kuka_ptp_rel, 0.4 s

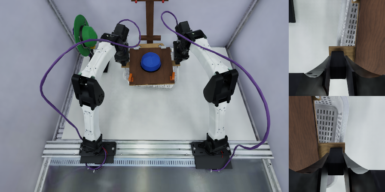R joints 18 125 127 -62 8 15, 489 -157 170, 52 3 -86, 3 -100 -1, 24. L joints -19 123 125 -62 -12 -17, 479 171 176, 52 4 -85, 4 -100 -3, 24. Camera -117 18 842, 47 4 -88, 0 -100 -4

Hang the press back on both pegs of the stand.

R: PTP_REL {A1 -0.03, A2 0.05, A3 -0.24, A4 0.24, A5 -0.20, A6 -0.15}
R: GRIP(0.0)
L: PTP_REL {A1 -0.01, A2 0.01, A3 -0.22, A4 0.17, A5 0.02, A6 0.10}
L: GRIP(0.0)
